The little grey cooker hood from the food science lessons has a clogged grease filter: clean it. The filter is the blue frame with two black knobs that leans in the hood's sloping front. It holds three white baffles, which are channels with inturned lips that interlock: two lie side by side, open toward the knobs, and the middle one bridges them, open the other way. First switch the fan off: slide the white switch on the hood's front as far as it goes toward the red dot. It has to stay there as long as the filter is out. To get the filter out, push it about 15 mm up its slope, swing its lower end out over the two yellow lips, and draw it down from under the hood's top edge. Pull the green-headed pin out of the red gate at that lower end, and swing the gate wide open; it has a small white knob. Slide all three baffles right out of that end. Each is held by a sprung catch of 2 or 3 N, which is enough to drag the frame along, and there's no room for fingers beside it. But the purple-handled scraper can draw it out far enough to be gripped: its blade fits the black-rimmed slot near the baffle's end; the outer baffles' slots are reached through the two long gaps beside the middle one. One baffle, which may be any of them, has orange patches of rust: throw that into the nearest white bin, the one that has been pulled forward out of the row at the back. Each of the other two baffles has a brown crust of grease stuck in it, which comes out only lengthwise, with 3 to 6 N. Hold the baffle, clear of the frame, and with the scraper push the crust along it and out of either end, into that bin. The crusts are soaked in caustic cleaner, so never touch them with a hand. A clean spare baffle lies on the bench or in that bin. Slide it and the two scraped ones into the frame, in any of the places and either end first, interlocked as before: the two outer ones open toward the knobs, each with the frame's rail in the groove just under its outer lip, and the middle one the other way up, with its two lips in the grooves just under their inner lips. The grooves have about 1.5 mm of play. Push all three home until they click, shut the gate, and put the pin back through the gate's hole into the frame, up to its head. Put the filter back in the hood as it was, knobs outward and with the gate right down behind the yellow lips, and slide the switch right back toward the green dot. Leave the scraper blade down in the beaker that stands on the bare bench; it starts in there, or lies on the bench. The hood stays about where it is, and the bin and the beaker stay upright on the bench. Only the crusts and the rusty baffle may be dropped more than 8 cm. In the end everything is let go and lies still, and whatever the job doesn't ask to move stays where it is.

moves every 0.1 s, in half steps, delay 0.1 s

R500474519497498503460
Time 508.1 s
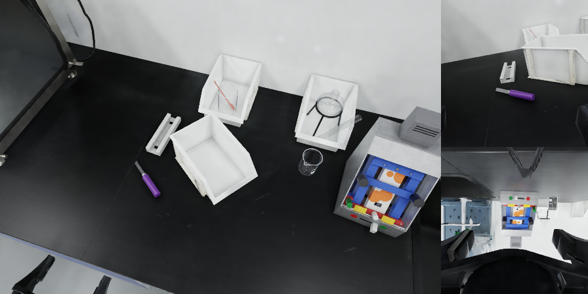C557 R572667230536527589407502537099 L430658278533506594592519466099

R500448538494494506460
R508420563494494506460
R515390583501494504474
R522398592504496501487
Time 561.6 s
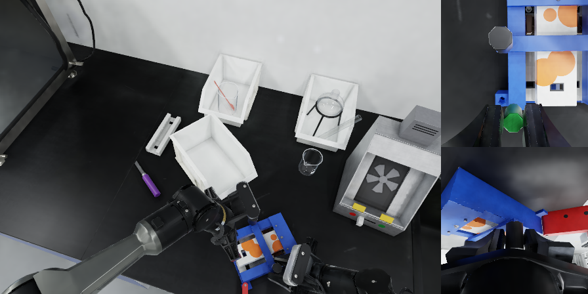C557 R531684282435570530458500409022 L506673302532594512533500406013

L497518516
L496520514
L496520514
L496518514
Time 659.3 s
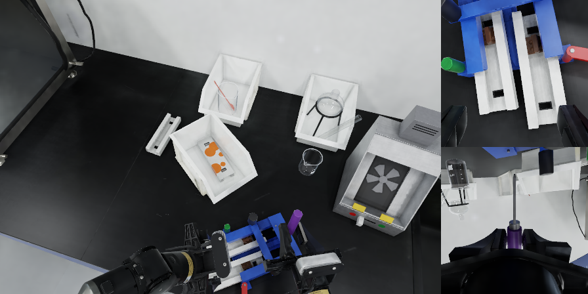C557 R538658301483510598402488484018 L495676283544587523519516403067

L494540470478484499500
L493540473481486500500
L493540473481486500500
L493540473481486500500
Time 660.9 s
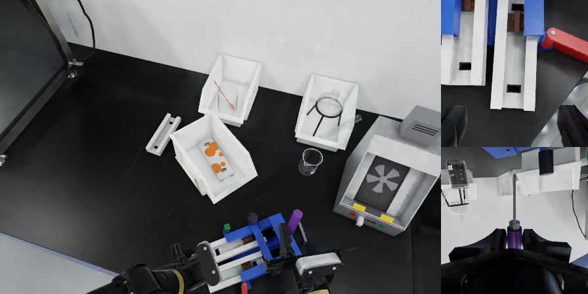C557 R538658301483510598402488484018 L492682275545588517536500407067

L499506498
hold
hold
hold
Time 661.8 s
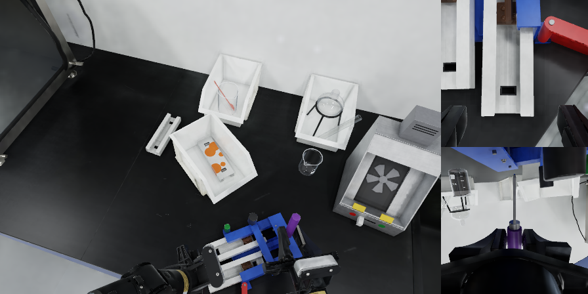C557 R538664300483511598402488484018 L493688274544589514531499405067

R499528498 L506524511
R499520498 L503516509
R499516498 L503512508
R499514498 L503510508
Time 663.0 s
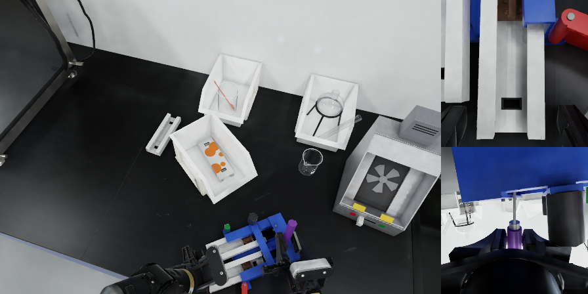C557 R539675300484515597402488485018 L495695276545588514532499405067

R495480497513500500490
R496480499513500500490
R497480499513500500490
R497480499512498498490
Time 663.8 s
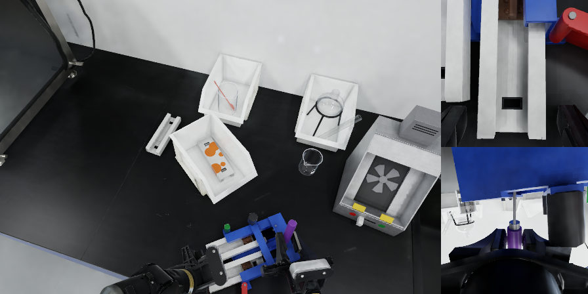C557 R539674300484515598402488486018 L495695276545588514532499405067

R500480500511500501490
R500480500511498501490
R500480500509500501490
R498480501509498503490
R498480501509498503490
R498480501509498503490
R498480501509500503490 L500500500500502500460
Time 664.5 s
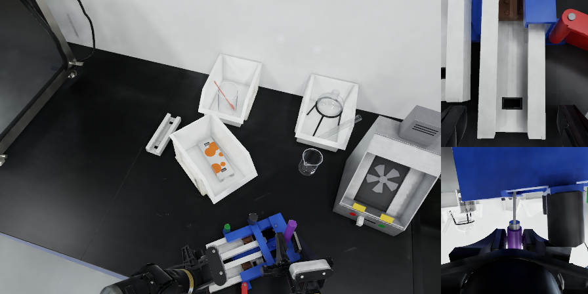C557 R539674300484514598402489486018 L495695276545588515532499405067

R498480501509500503490 L500500500500502500460
R498480501509500503490 L500500500500502500460
R498480501509500503490 L500500500500500500460
R498480501509500501490 L500500500500500500460
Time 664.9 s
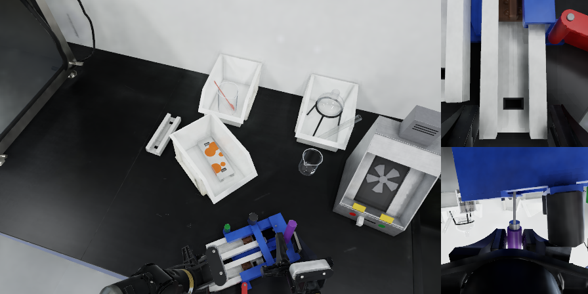C557 R539674300484514598402488486018 L495695276545588514532499405047

R498480501509500501490 L500500500500500500460
R503478503509500501490 L473504488
R508476504509500501490 L446506478499498503490
R506478504509500501490 L453506480
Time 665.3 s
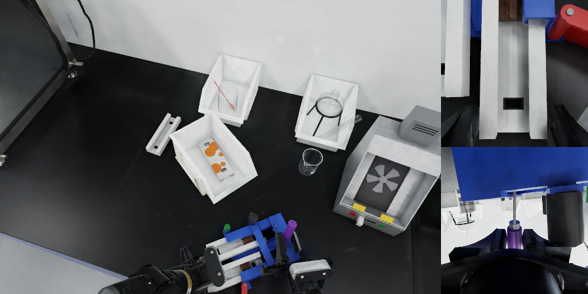C557 R539674300484514598402488486018 L493695275545588514532499405047

R508476506509500501490 L453506480
R510474505509500501490 L455508479
R511474507509500501490 L453510480499498503490
R511474507509502501490 L466508486
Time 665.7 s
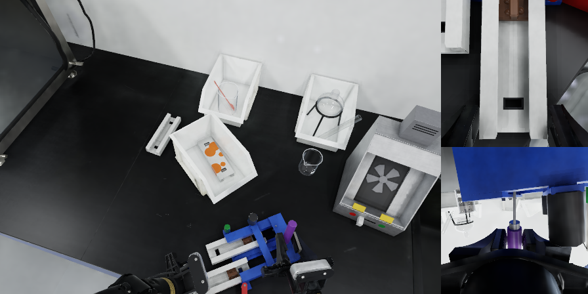C557 R539674300483514597402488484018 L484695271545588515533499406047

R511474507509502501490 L473506488
R511474507509502501490 L475504487
R511474507509502501490 L475504489
R511474507509504501490 L478504490
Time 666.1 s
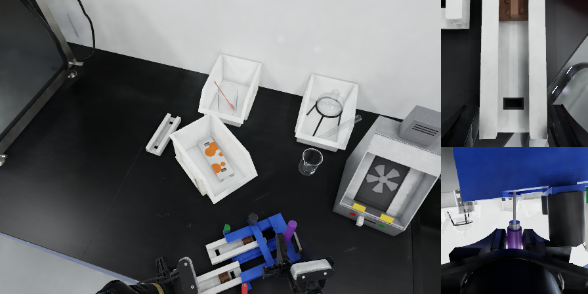C557 R539674300482515597402488484018 L480695270544588515533499406047

R509476508509504501490 L480504492498498501490
R508476506509502501490 L480504492
R506476506509502501490 L482504491
R504478505509502501490 L485506494
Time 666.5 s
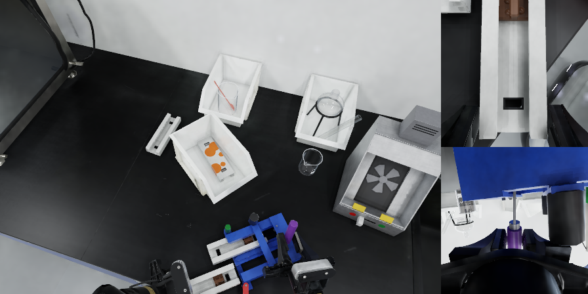C557 R540674300483515597402488484018 L477695268545588516533500406047

R500480506509500501490 L490506495
R497482505509500501490 L493508498
R497484505509500501490 L495508497
R499486503507500502490 L497508497
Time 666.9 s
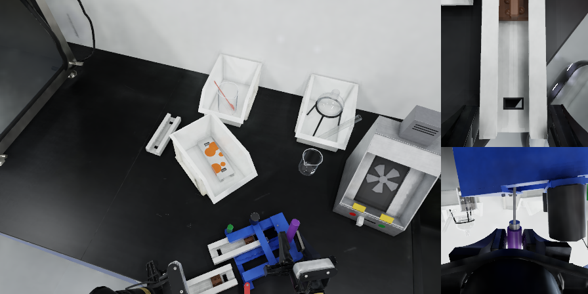C557 R540673300484514598402488485018 L476694268545588516534500406047

R496486501507500502490 L497508497
R496488501506498500490 L497508499
R496488501506498500490 L497508499
R496488501506498500490 L499508498
R498488501506500500490 L499506496
R498488501506500500490 L499504498
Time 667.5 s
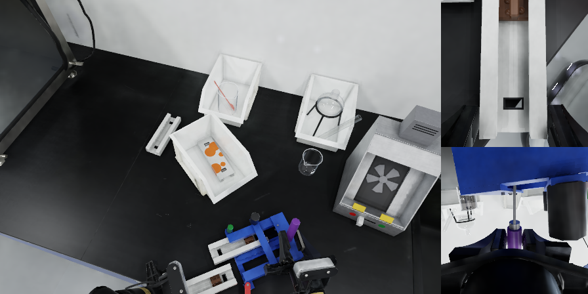C557 R540673301484513598402488485018 L476695268545588516534500406047

R497488499506500500490
R497488499507498502490
R497488499507498502490
R497488499507500502490
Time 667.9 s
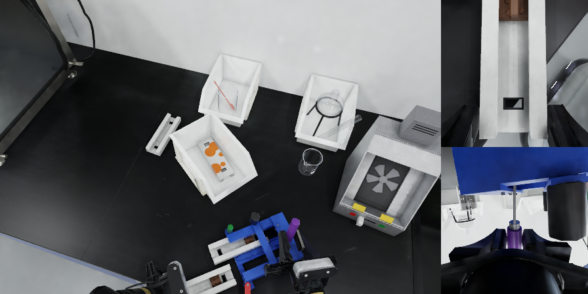C557 R540673301484513598402489485018 L475695268544588515534499406047

R500488500507500502490
R498488501507500502490 L497474499502500499490
R498486501507500502490 L493446498
R496460499507500502490 L491424499
R494434500507500502490 L489416499503500497490
R490414501 L501420534508498499490
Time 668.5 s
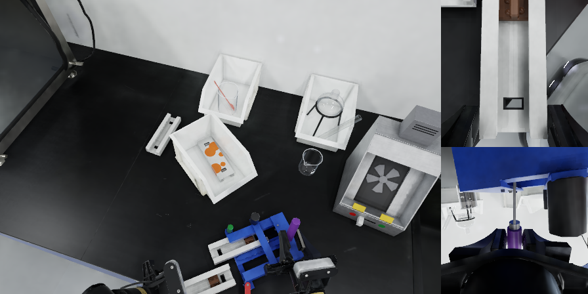C557 R540668301484509598402489485018 L474686267544589515534498406047

R489420504 L515422569513498500490
R480454523489496504490 L521432588515500501490
R473484545485492507490 L517444589513500502490
R465498558486490509490 L513454584512502504490
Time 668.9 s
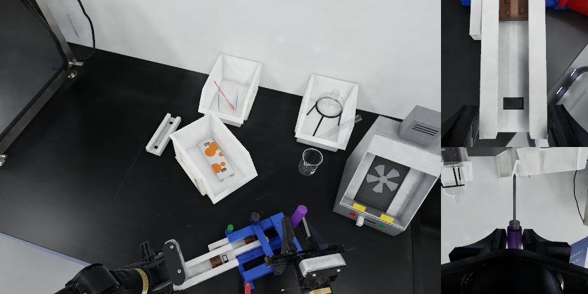C557 R538648304482494598402488482018 L477675278544588520536503407047

R471518546482492504490 L509470558509502503490
R467524547482490502490 L504468558511500503490
R463522554482488504490 L502466565511500503490
R458510564487486506490 L501456580514500504490
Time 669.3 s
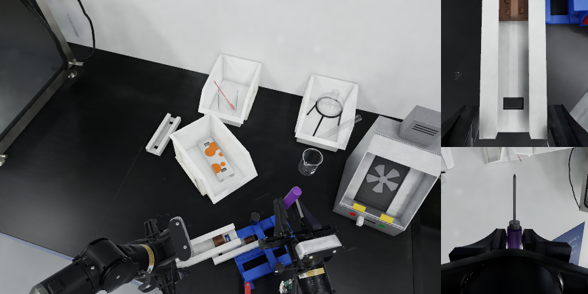C557 R533642310477487597404485476018 L478672287541588522536506407047

R468520551482490504490 L501464561511500503490
R466516549484490503490 L497464560511500503490
R461508553486488503490 L493462568512500504490
R453498562489486506490 L489456582515500506490
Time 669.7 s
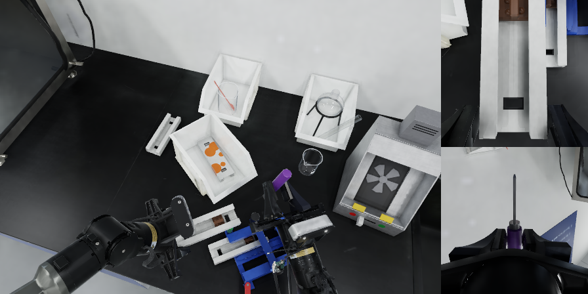C557 R526636319470479593408480466018 L477667298538589526537511408047

R466510549486492503490 L490462560513500502490
R464508550486490503490 L486464559514500504490
R458500552488488502490 L481464563512498504490
R450488559493486504490 L477460577513498506490
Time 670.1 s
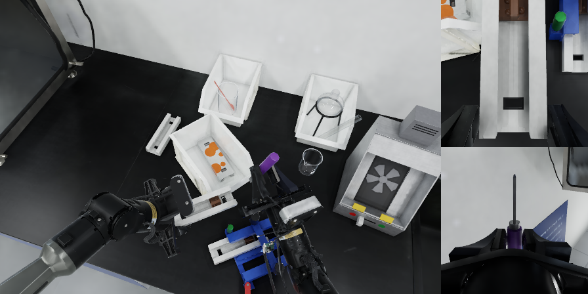C557 R520632324465472589412478458018 L475664307535589529537515408047

R463500546488492502490 L482466559512498504490
R459502547488490502490 L477466558513498506490
R452498552491486503490 L471464564513498506490
R445492556493484504490 L465460573513498508490
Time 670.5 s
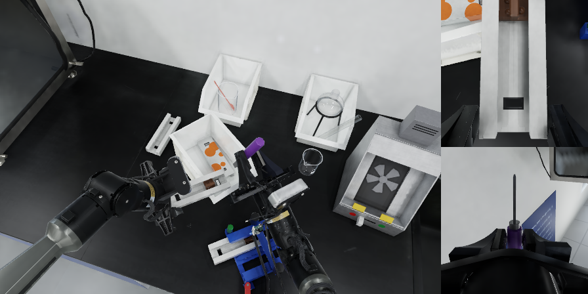C557 R511626331457463582419477446018 L472662318530590532538519410047

R439494552493482504490 L456460578513496508490
R442496547492484503490 L456462571511496509490
R447498543490486501490 L458464564511496509490
R460500539487492500490 L466464549511498507490
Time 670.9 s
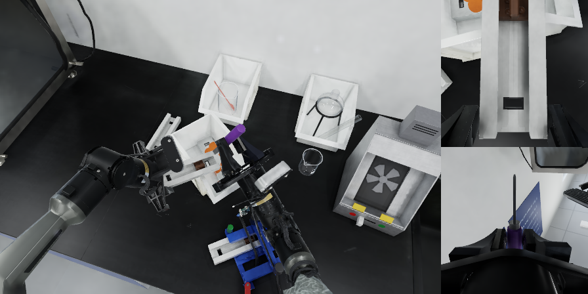C557 R501623335448455573428477435018 L466660329525591534539522411047

R468500536487496500490 L480466530511500503490
R475502534487498498490 L490466514511502501490
R479502532487500498490 L496466506510502499490
R483502531484500497490 L499466503510502499490
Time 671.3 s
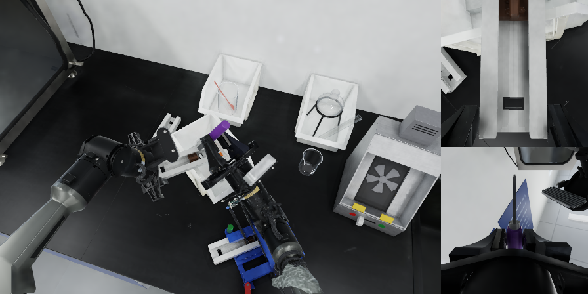C557 R493623337442450565436478426018 L462660334522592534539524411047

R485500532484502497490 L499466503512502498490
R487498532484504497490 L499466504512500498490
R490498533484506497490 L499468504509500497490
R492498534484508495490 L499474504508500497490
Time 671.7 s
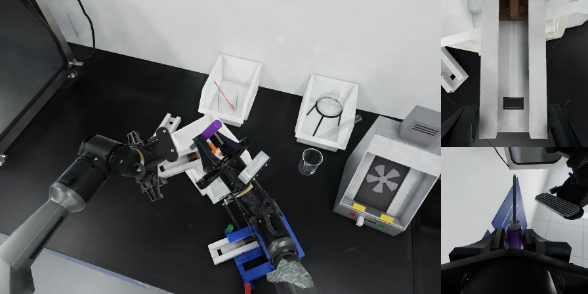C557 R490623337440448561440479423018 L462659334521591535539525411047

R494498534482508496490 L501482504506500498490
R501498534482510496490 L503492501
R505498534482512496490
R509496535481514494490
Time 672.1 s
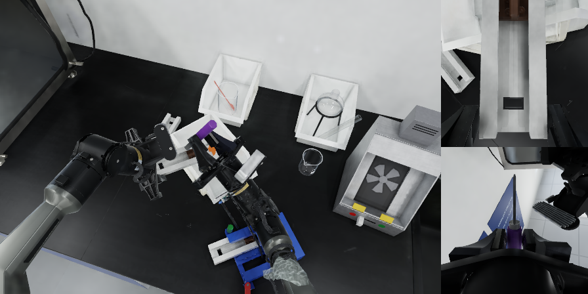C557 R488623337438447558443479420018 L462656334522590538539527412047

R509496535481516494490
R509496535479516494490
R511496534479516494490
R511498534479516494490
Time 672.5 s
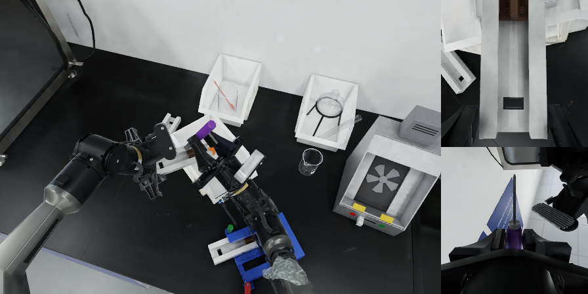C557 R487623337438447558443479420018 L462656334522590538539527412047

R511502532481514494490
R509514533481512494490
R506522530484510495490
R504522526485508494490
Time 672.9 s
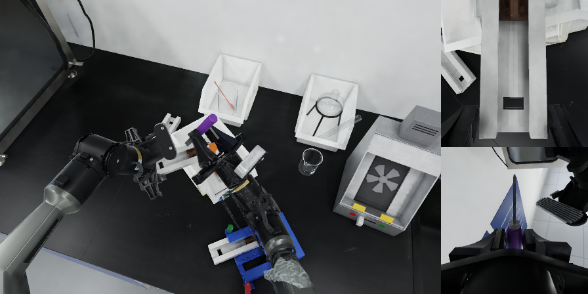C557 R488621339440450562440476423018 L462656334522590538539527412047

R504516518490506495490
R501512510495504497490
R499504504
hold
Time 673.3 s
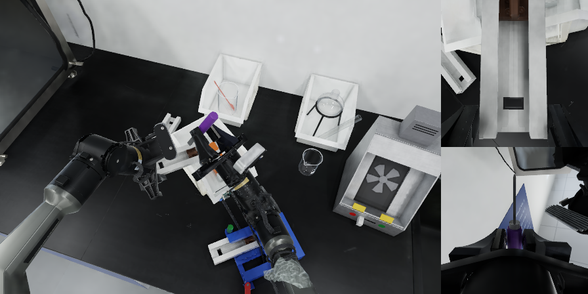C557 R489623341441454566438474426018 L462656334522590538539527412047

hold
hold
hold
hold
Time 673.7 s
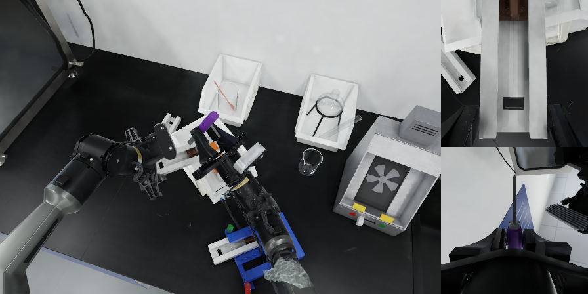C557 R489623341441454566438474426018 L462656334522590538539527412047

R491528505493498498490
R485552511487498498490
R480568515485496499490
R478578516485496499490
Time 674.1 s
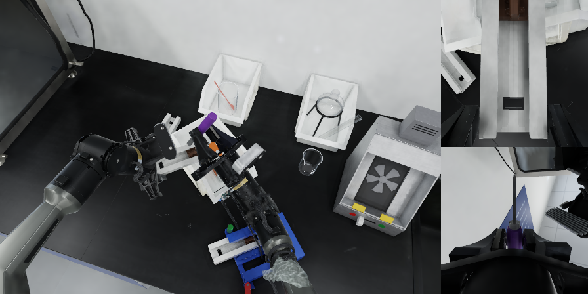C557 R488625342441455567438473427018 L462656334522590538539527412047

R477570512489496499490
R477556506494498500490
R485532501
R493512498
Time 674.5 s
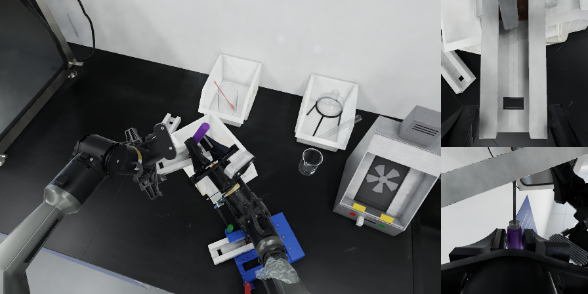C557 R484638344439461569438469428018 L462656334522590538539527412047

R517502507
R540502518
R558506527
R569508530
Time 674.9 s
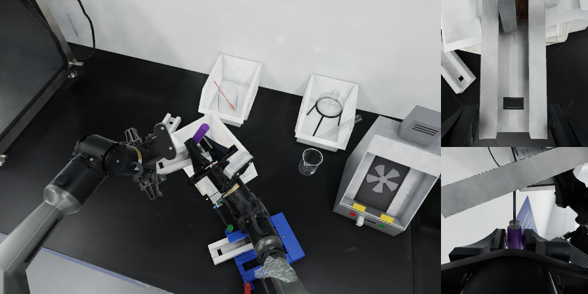C557 R486638346439460569438469428018 L462656334522590538539527412047

R570510532
R574510532
R577508534
R573508530
